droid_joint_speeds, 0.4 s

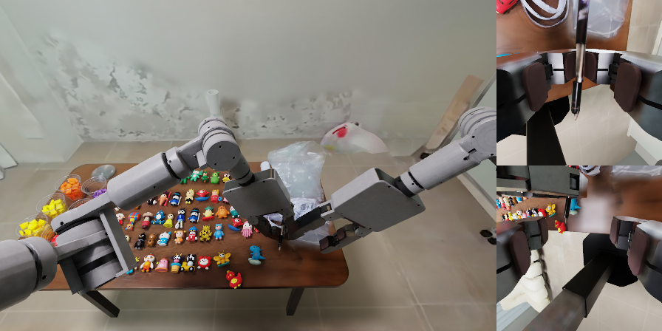R joints -43 44 57 -113 89 92 56, 403 -165 196, 6 54 -84, -10 -84 -54, 101. L joints -137 -105 151 -77 -48 86 -66, 470 -120 102, -5 -44 -90, -10 -89 44, 14. Torso joints 314. Base. Camera 60 1 801, 73 0 -68, 0 -100 -1

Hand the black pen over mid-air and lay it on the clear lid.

[0.05, -0.04, -0.05, 0.00, 0.04, -0.03, 0.01, 0.00, -0.03, -0.02, 0.03, 0.01, 0.01, 0.03, -0.03, 0.86, 0.000, 0.000, 0.000, 0.000]
